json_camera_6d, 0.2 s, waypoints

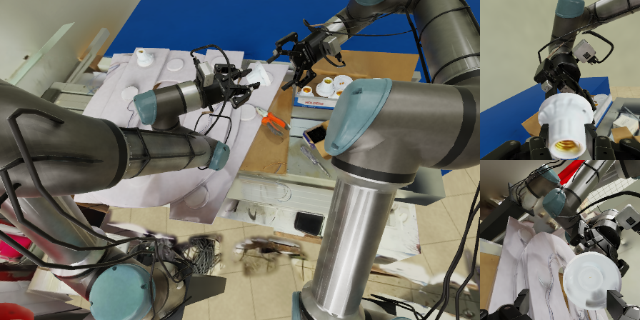R 103 -247 686, -82 54 20, -56 -67 -48, 88. L 35 -232 664, 86 -36 36, 45 86 -23, 45. Camera 752, -8 -46 -89
{"right": {"position": [0.103, -0.247, 0.686], "rotation": [0.129, 0.505, -0.853, -0.565, -0.670, -0.482], "gripper": 0.088}, "left": {"position": [0.035, -0.232, 0.664], "rotation": [0.228, -0.360, -0.905, 0.451, 0.862, -0.229], "gripper": 0.045}}

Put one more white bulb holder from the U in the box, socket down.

{"right": {"position": [0.083, -0.257, 0.662], "rotation": [0.102, 0.449, -0.888, -0.501, -0.748, -0.436], "gripper": 0.087}, "left": {"position": [0.035, -0.232, 0.664], "rotation": [0.236, -0.358, -0.903, 0.453, 0.863, -0.224], "gripper": 0.005}}
